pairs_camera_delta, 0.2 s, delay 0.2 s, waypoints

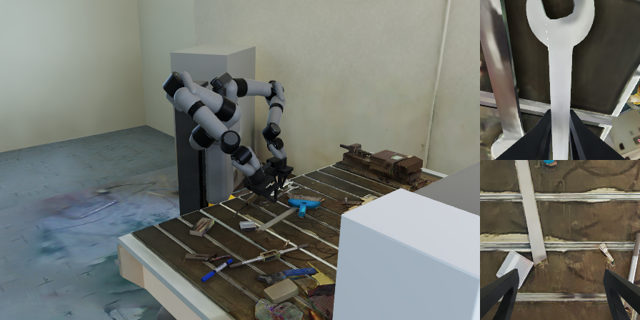R 95 128 1593, 38 71 60, 63 28 -73, 74. L 179 116 2040, 0 94 34, -79 -21 57, 15. Base. Camera 822, 0 -94 -34

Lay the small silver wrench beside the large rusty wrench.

R: position x=-1 y=+0 z=+2 rotation rx=-0.1 ry=-0.9 rz=+0.1 grip=+1 | L: grip=+17 | base forward=+0 left=+0 turn_left=+0.0
